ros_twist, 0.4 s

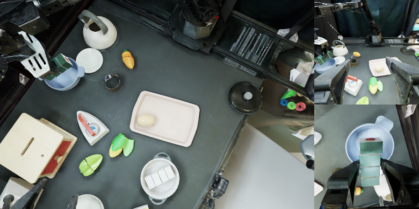R 312 -56 114, 0 -1 -100, 89 -45 0, 35. L 37 178 260, 10 -99 -2, -99 -10 1, 68. Camera -101 10 698, 11 -20 -97, -87 -49 0

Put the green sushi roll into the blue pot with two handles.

right_twist: {linear: {x: 0.002, y: -0.002, z: -0.010}, angular: {x: 0.00, y: 0.00, z: 0.00}}
right_gripper: {position: 0.027}
left_twist: {linear: {x: 0.000, y: 0.000, z: 0.000}, angular: {x: 0.00, y: 0.00, z: 0.00}}
left_gripper: {position: 0.068}
